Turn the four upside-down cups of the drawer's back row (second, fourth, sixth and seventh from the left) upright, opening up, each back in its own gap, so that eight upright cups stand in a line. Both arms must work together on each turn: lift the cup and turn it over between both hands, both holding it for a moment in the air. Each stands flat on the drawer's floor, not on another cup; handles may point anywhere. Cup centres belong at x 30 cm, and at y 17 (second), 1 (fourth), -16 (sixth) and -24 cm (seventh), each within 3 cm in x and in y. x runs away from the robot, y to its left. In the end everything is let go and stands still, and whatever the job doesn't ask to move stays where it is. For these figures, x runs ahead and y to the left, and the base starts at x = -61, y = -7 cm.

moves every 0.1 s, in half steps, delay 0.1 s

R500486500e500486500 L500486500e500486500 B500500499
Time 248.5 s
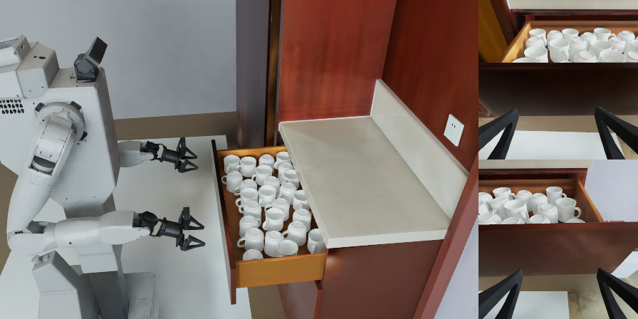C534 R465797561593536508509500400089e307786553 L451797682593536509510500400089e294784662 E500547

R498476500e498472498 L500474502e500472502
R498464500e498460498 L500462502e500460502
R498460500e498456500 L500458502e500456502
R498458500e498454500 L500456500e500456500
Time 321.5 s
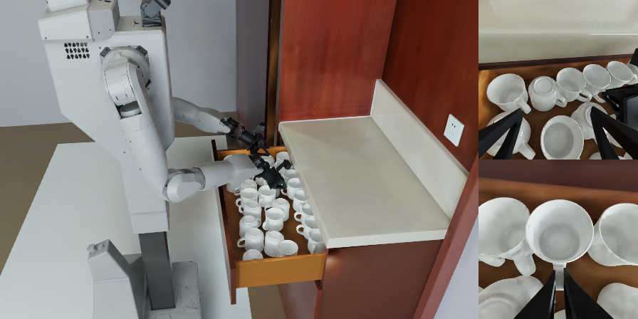C534 R554816657566573517524500403009e435751582 L535790694584552485490488401080e387743732 E500547

R503500494
hold
hold
hold
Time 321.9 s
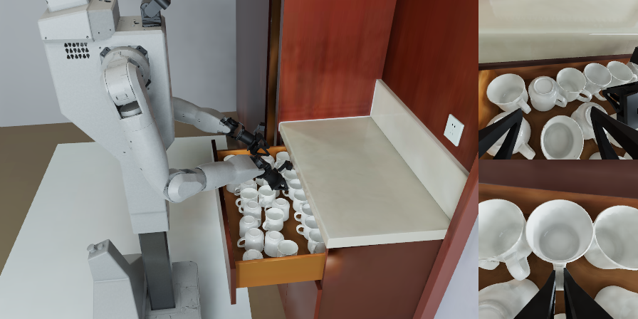C534 R554817656566573517524500403009e436751581 L535790694584552485490488401080e387743732 E500547

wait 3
R498500500500498502517
R500498500500498502517
R500498500500500500514
hold
R494504499
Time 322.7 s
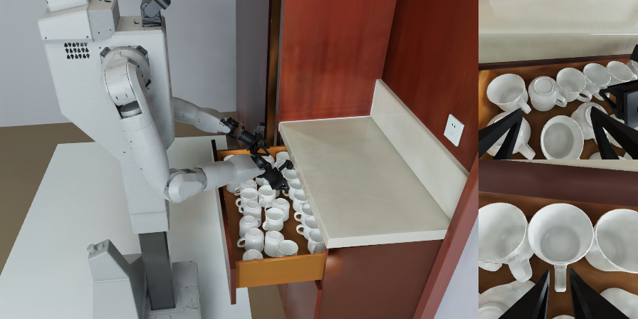C534 R555816657566573518525501403024e436751581 L535790694584552485490488401080e387743732 E500547

R496502500
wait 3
R492486497 L508512501506500503500
R488472497 L516526500510500503500
R473456493 L534548498513500508500
R457450487 L548564503517500510500
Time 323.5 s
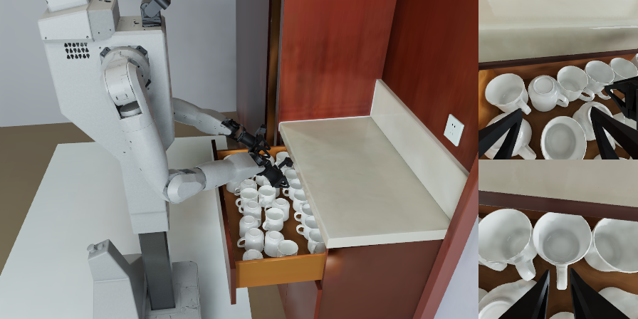C534 R554810657567572518525501403024e433751579 L538796693583555488489494401080e392744730 E500547

R435444485510500503511 L566562508513500506500
R421442483520498504511 L575552513508500503500
R430438478538498504510 L565536514
R443438473552498506505 L553520512
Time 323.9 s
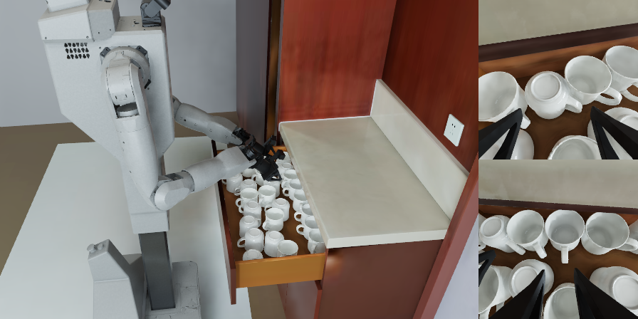C534 R541797655565570530526516405036e422753571 L549809696580560492490501401080e403746726 E500547

R453432468556500504500 L530506505
R453430468554500504500 L510500499
R450430476554498504500
R448430476556498506500e422492475
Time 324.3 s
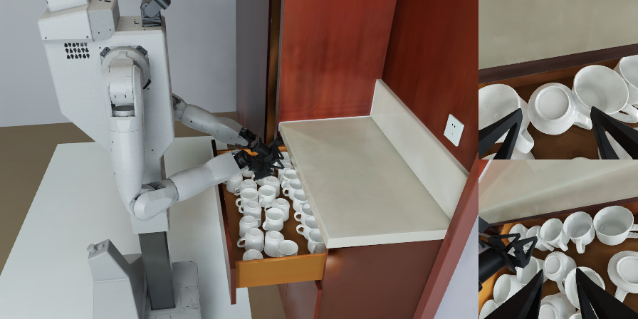C534 R533782649563554556526554420038e408753561 L554809696580559492490501401080e408746724 E500547

R456438477548498505500e429492486
R460446479540500505500
R467460492532498504500
R477468493524498503500
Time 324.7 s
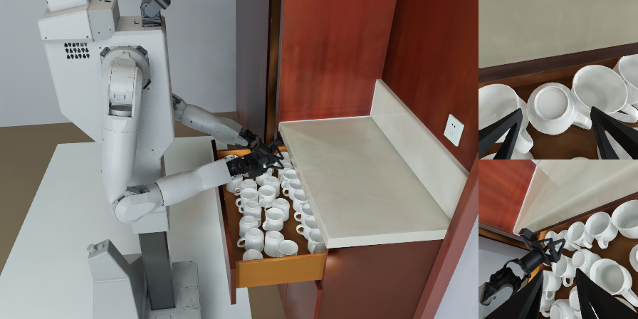C534 R526770645561536571525576440038e398752557 L554809696580559492490501401080e408746724 E500547

R491484493510500501500
R496494496
R498496500
hold
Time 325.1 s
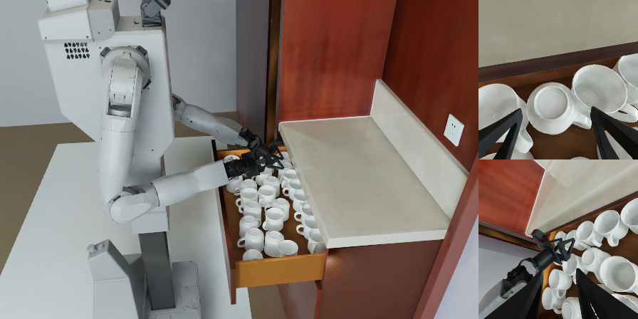C534 R525769644561533572524579444038e395752557 L553809696580559492490501401080e408746724 E500547

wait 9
L506504503500498498495
L512512503502496498495
L514514504
L516506500
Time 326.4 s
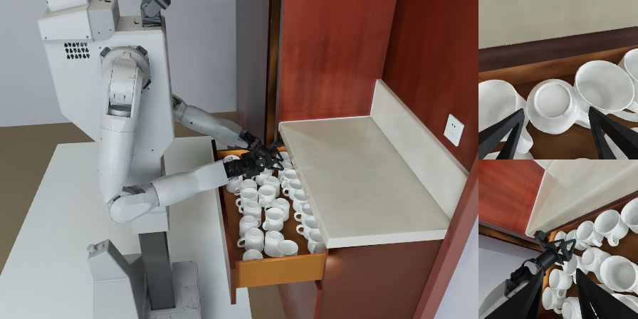C534 R525769644561533572524579444038e395752557 L553814696580559493491501400075e409746723 E500547

L520500504500498498500
L516494504
L514498504
L514502504
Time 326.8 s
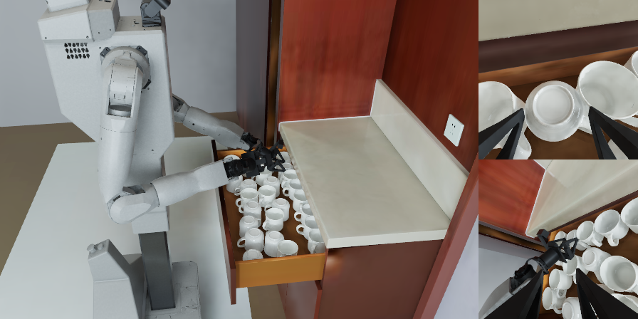C534 R525769644561533572524579444038e395752557 L556814697581559494492502400075e411747721 E500547

L516502504
L512496501500500498460
L508494499500500498460
L504492498500500498460
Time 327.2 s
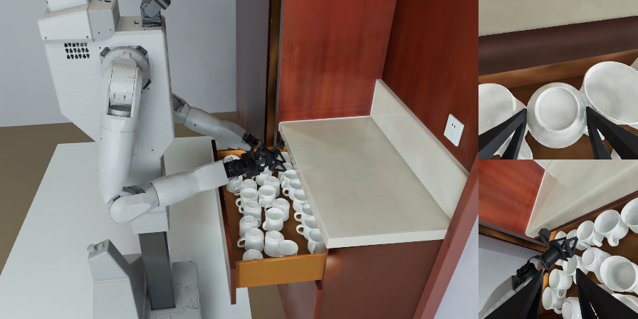C534 R525769644561533572524579444038e395752557 L557815698581558495492502400067e413747721 E500547

L504494498500500500460
L504494498500500500460
L504494498
L504494498
L504494498
L502494500
L502494500
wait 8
L492488503502494502490
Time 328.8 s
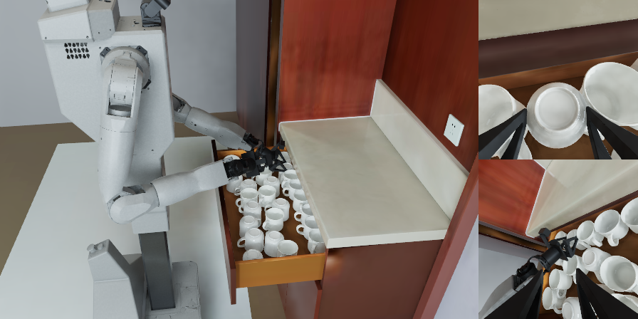C534 R525769644561533572524579444039e395752557 L557815697581559495492502400067e412747720 E500547

L481476504504486504490
L482462500500486496490
L483460492495490489490
L487464492498496484490
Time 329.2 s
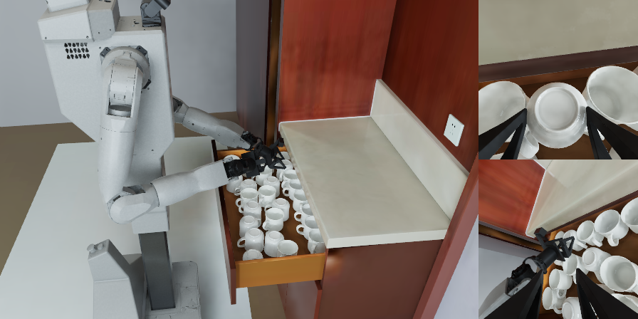C534 R525769644561533572524579444039e395752557 L555810698581558502500503400067e409747720 E500547

L488466497500502480490
L490472499504504478490
L490476503506506479490
L488480501506506481490
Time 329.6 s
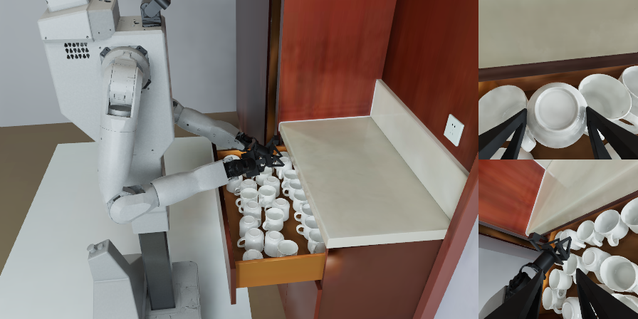C534 R525769644561533572524579444039e395752557 L553806697589546502499505400067e404748721 E500547

L486482498504506480490
L484480498502506480490
L482480500500508480490
L478474501498508480490
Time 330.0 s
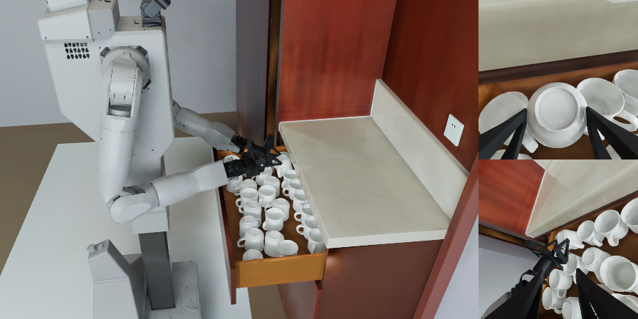C534 R525769644561533572524579444039e395752557 L550803696594534498495507400067e400747723 E500547

L475468503498508480490
R496496504507500505500 L472462501496508481490
R493494505513500508500 L470458499494508481490
R485494508522498515500 L460452497492504483490
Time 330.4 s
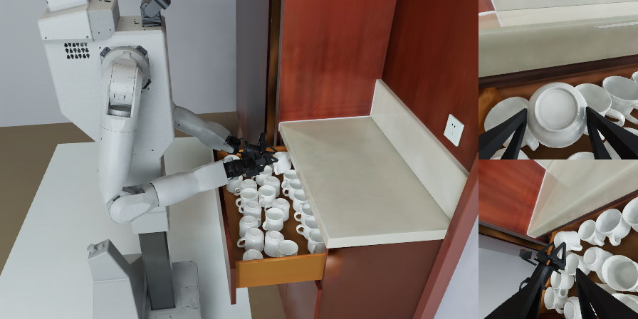C534 R525768645560531574523582447039e394752558 L545797696597522492491505401067e393746726 E500547

R479496512532498520500 L448450494492502485490e441490509
R472494513541498527500 L435442487485506488490e428486514
R468500516547496532500 L424442481479510492490
R465498520551496532500 L440440475467526492490
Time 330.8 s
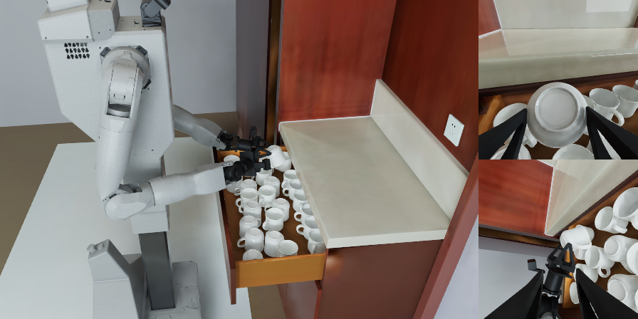C534 R520765647554518582509596474039e389752563 L534786693598513486487495401067e384743730 E500547

R466496518551498532500 L465436476457540493490
R466494518550498534500 L483430486457542491490
R466496518550496534500e483494504 L491420493457540489490
R468496518551496532500e491494487 L487424486455542491490
